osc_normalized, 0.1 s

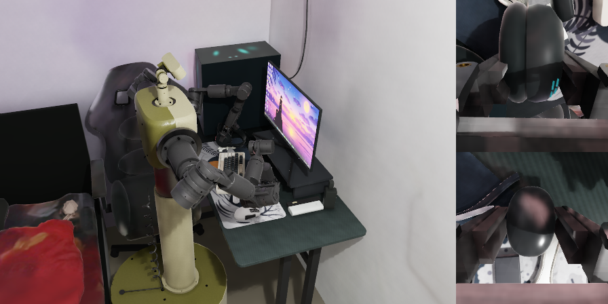R 487 -1 26, 39 16 -91, 59 -80 11, 44. L 415 446 71, -30 19 -93, -71 -70 9, 37. Camera -292 -1392 1320, 31 77 -56, 93 -37 0

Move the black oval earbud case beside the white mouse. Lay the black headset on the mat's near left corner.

[-0.022, -0.025, 0.078, -0.001, 0.002, 0.028, 1.00, -0.048, -0.009, 0.048, 0.000, 0.000, 0.000, 1.00]
